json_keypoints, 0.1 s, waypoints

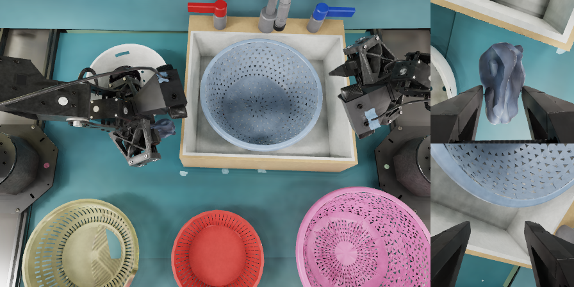R 145 -245 154, 39 37 -85, 71 47 53, 44. L 57 122 130, 16 -28 -95, -95 -31 -6, 31. Camera -129 3 677, 28 0 -96, 0 -100 0
{"right": {"points": [98.6, -288.9, 255.7, 122.4, -260.2, 137.2, 167.9, -229.7, 171.3]}, "left": {"points": [38.3, 156.0, 243.2, 32.8, 114.4, 127.9, 81.5, 130.3, 131.2]}}

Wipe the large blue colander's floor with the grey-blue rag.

{"right": {"points": [171.1, -296.6, 275.9, 201.0, -262.3, 160.2, 255.5, -254.9, 194.7]}, "left": {"points": [0.8, 184.7, 167.9, 20.5, 142.8, 56.7, 37.8, 152.7, 57.9]}}
